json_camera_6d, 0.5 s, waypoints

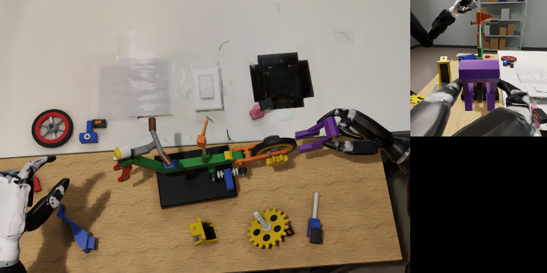R 236 -6 1014, -98 17 -8, -19 -92 35, 40, tips 16 84 171, 14 138 190, 6 91 124, -8 97 116, -31 110 118. L -245 58 851, 68 -56 47, -28 -79 -54, 39, tips -12 92 164, -12 152 170, -3 110 116, 11 112 111, 35 114 109. Camera 1118, 0 -35 -94
{"right": {"position": [0.236, -0.006, 1.014], "rotation": [0.013, -0.363, -0.932, -0.188, -0.916, 0.354], "gripper": 0.040, "thumb": [0.016, 0.084, 0.171], "index": [0.014, 0.138, 0.190], "middle": [0.006, 0.091, 0.124], "ring": [-0.008, 0.097, 0.116], "little": [-0.031, 0.110, 0.118]}, "left": {"position": [-0.245, 0.058, 0.851], "rotation": [-0.676, -0.235, 0.699, -0.284, -0.792, -0.541], "gripper": 0.039, "thumb": [-0.012, 0.092, 0.164], "index": [-0.012, 0.152, 0.170], "middle": [-0.003, 0.110, 0.116], "ring": [0.011, 0.112, 0.111], "little": [0.035, 0.114, 0.109]}}

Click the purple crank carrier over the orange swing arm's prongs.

{"right": {"position": [0.222, -0.003, 1.016], "rotation": [0.017, -0.376, -0.926, -0.185, -0.912, 0.367], "gripper": 0.000, "thumb": [0.016, 0.083, 0.171], "index": [0.014, 0.138, 0.190], "middle": [0.006, 0.091, 0.124], "ring": [-0.008, 0.097, 0.116], "little": [-0.031, 0.110, 0.118]}, "left": {"position": [-0.245, 0.058, 0.851], "rotation": [-0.677, -0.231, 0.699, -0.287, -0.792, -0.539], "gripper": 0.046, "thumb": [-0.012, 0.093, 0.164], "index": [-0.012, 0.152, 0.170], "middle": [-0.003, 0.110, 0.116], "ring": [0.011, 0.112, 0.111], "little": [0.035, 0.114, 0.109]}}
